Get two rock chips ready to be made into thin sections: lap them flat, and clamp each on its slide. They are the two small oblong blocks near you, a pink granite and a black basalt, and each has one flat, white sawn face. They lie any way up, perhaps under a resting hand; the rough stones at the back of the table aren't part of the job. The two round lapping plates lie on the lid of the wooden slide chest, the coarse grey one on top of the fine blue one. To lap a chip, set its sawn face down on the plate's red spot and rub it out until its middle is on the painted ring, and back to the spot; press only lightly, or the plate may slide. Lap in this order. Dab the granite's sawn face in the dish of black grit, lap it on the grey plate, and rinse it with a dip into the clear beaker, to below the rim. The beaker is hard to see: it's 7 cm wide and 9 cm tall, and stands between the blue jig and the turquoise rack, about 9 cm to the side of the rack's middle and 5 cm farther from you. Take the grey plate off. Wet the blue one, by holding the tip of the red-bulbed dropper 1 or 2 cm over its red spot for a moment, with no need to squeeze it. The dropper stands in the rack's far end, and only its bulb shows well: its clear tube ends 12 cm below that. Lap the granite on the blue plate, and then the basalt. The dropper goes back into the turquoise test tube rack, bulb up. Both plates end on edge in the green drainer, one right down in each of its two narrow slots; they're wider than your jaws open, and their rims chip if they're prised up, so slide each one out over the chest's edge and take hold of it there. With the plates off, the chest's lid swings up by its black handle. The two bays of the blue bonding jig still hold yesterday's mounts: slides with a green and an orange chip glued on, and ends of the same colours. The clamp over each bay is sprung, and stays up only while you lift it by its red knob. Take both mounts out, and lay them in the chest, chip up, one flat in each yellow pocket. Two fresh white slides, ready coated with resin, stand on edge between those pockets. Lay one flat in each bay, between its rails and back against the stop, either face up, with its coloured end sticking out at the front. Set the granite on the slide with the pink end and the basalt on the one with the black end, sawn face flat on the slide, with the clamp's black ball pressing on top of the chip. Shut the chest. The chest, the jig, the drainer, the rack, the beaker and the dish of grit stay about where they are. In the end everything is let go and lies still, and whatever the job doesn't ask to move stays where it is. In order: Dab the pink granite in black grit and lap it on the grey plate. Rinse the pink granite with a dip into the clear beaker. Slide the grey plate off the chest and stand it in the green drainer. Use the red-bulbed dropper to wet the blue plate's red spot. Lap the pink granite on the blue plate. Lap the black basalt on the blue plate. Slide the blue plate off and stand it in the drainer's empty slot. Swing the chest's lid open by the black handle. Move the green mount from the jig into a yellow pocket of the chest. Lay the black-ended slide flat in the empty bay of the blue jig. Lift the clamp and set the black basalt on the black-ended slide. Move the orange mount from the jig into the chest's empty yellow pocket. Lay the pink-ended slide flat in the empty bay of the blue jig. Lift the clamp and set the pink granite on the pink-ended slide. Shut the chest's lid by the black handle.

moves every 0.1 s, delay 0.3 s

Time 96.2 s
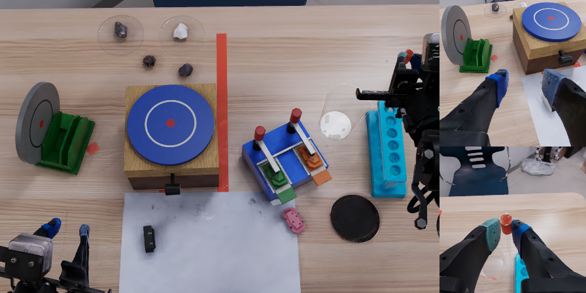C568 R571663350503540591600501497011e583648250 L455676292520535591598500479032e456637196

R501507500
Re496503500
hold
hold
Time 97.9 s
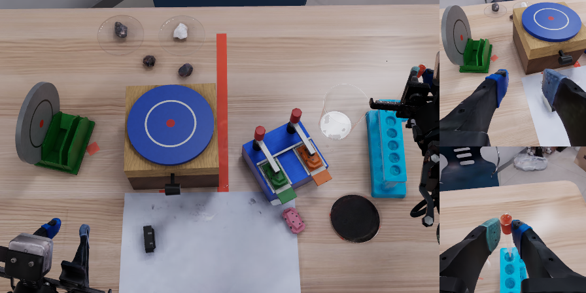C568 R578674350506541591600502492011e581650249 L455676292520535591598500479032e456637196

R497507500
R498508500
R498508501
R497507501
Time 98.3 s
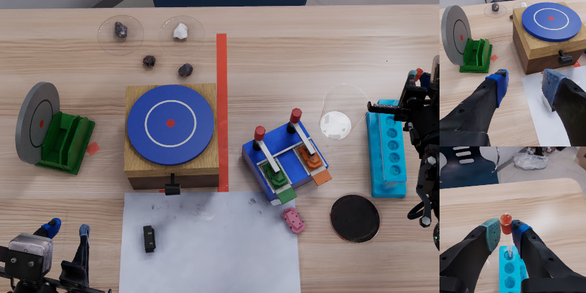C568 R578676350506541591600502492011e580651249 L455676292520535591598500479032e456637196

R497506501
R497506501
R498506500
R497507500
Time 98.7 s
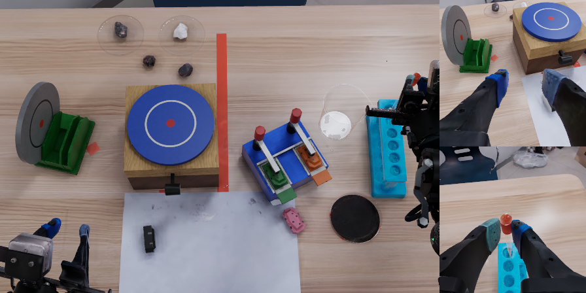C568 R578679350506542591600502492011e579652249 L455676292520535591598500479032e456637196

R497507501
R497507501
R498506501
R498506502
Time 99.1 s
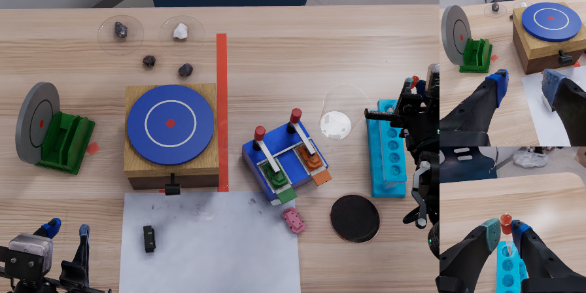C568 R578682350507542591600502492011e579652249 L455676292520535591598500479032e456637196

R497506501
R497506501
R497506501
R497506501
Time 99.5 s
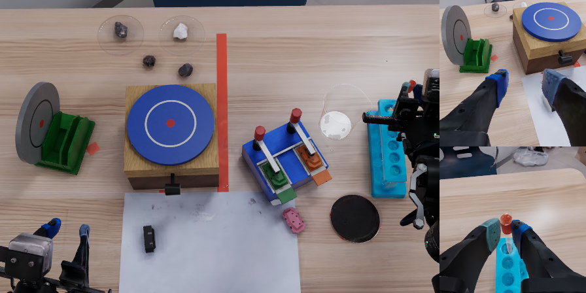C568 R578685350506542591600502492011e578653249 L455676292520535591598500479032e456637196

R497502502
R497501502
R497500501
R497500501
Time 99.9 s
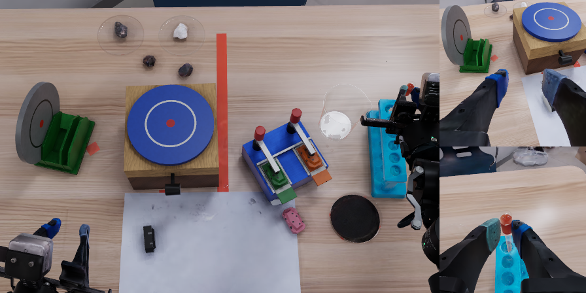C568 R578687350506542591600502492011e577653249 L455676292520535591598500479032e456637196

R497500501
R497500501
R498500501
hold
hold
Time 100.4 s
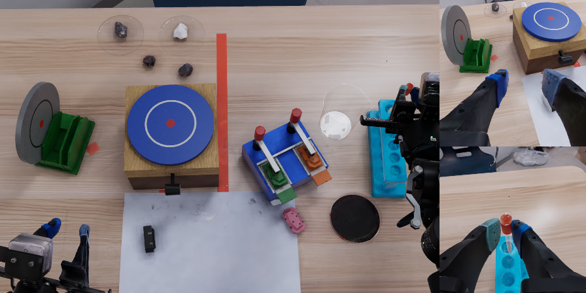C568 R578687350506542591600502492011e577653250 L455676292520535591598500479032e456637196

hold
R499500500500500500540
R499500500500500500540
R500500500500500500538
R500500500500500500519
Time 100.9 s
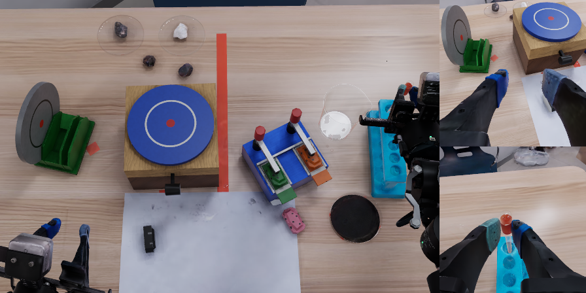C568 R577687350506542591600502492014e577653250 L455676292520535591598500479032e456637196

R500500500500500500506
hold
hold
hold
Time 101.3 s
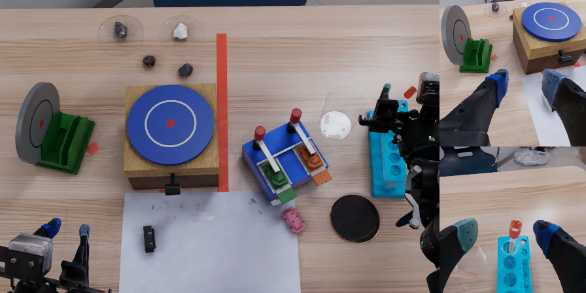C568 R577687350506542591600502493055e577653250 L455676292520535591598500479032e456637196

R500494486
R499488471
R488500460496495499500
R476514459493490498500
R466526456490486497500
R462531455489484497500
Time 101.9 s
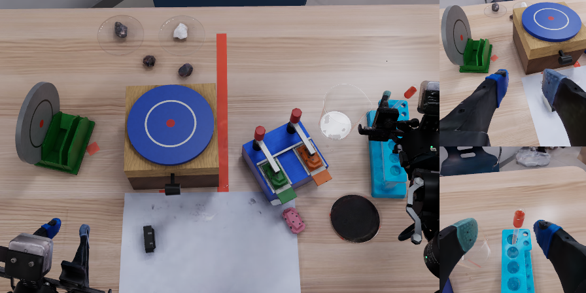C568 R576685344504541591600502494056e579652244 L455676292520535591598500479032e456637196

R460533454489483497500
R461533454489483497500
R461533453489483497500
R461532453489483497500
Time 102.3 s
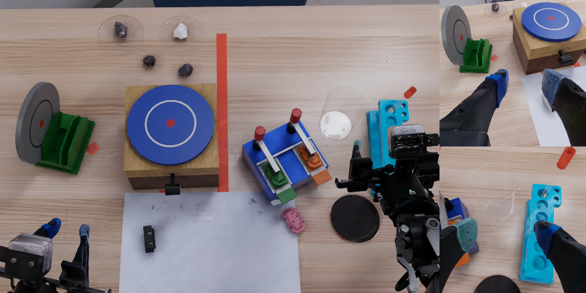C568 R563694327490553584599499512056e582649234 L455676292520535591598500479032e456637196

R464530457489485498500
R468528460490487498500
R477522471492490498500
R482517477494493499500
